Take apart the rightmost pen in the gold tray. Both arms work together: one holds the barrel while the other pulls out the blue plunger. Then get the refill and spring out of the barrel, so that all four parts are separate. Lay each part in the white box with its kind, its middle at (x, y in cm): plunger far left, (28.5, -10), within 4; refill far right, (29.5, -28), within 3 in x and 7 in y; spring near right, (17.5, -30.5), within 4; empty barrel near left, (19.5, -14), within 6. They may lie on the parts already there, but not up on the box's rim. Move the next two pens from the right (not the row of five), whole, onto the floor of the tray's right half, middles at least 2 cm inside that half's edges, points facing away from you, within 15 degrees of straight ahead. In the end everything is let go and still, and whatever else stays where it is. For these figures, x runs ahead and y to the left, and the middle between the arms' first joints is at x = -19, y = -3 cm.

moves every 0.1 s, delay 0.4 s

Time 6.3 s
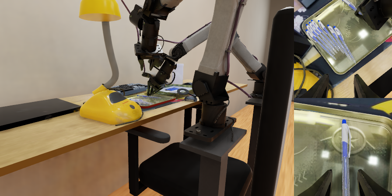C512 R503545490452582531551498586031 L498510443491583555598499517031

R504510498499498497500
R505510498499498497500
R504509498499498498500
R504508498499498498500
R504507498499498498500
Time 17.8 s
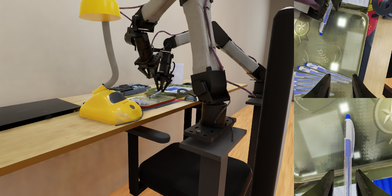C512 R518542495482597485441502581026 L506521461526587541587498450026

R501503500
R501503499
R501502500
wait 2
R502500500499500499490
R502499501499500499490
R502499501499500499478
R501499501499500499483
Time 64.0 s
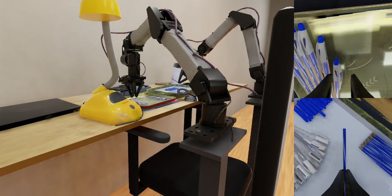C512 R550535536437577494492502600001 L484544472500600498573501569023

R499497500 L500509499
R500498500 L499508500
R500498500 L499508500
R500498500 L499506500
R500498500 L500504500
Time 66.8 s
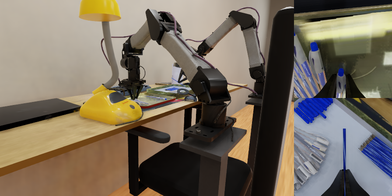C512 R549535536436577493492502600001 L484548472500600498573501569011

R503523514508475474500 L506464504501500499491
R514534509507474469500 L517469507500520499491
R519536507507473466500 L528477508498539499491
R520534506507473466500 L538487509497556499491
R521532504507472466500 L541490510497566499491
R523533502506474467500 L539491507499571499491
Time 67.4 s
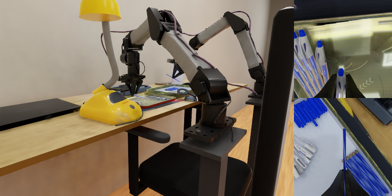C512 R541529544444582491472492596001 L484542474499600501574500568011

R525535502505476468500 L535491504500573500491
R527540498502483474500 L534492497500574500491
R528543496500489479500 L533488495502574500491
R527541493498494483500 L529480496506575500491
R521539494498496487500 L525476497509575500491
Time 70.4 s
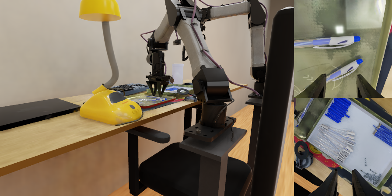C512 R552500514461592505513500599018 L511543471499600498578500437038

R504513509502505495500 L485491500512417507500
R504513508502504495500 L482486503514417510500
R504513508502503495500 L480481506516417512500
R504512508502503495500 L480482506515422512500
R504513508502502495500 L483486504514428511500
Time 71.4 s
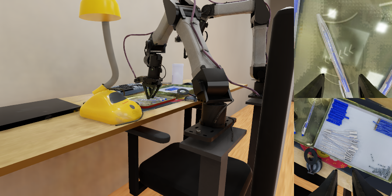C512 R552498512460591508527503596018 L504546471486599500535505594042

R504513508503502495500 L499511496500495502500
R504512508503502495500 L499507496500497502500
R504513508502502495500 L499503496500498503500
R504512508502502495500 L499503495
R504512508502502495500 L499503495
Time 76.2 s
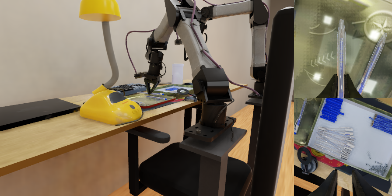C512 R553501514464593511530501595018 L504541479482598508543500590007

L502510502501504500494
L501509501
L501506501502502501516
L501504500501501501516
L501501500501501501513
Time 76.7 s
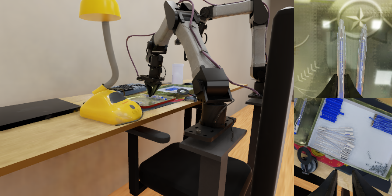C512 R553501514464593511530501595018 L505546482485598510563501578007

hold
hold
hold
L501485500
L501472500
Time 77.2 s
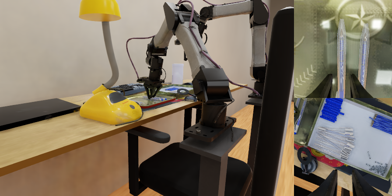C512 R553501514464593511530501595018 L505548482485598511563501577022

L501460498
L500449498
L501443490505503504500
L502437481508506506500
L502435472511508509500
L501438469512509511500
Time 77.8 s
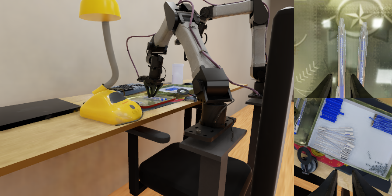C512 R553501514464593511530501595018 L505545482486599509564502577022

L499443471513509512500
L498447473513509513500
L496461485511507510500
L495472495508504508500
L494483503506502505500
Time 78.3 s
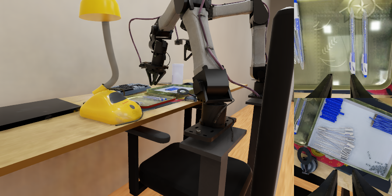C512 R553501514464593511530501595018 L508526471481596518570501571022

L495490502504501504500
L496490501503500503500
L496490501503500503500
L496490501503500503500
L496490501503500502500
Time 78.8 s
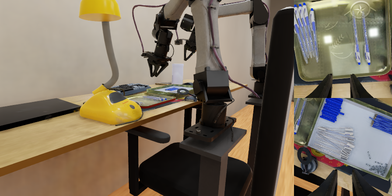C512 R553501514464593511530501595018 L508519467476593526574500567022

L496490501503500502500
L496490501504500502500
L497489501504500502500
L497490501504500502500
L498490501503500502500
L498490501503500502500
L498490501503500502500
L497490500503499502500
L497490500503499502500
L497490500503499502500
L497490500503499502500
L497490500503499502500
L498490501503500502500
L499491501503500501500
L499494501
L500497501
hold
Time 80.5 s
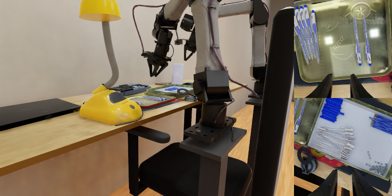C512 R553501514464593511530501595018 L507518467474593527575501567022

L500498501
L500498501
hold
hold
hold
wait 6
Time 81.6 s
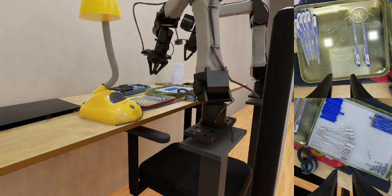C512 R553501514464593511530501595018 L507516467474592529574501567022

done
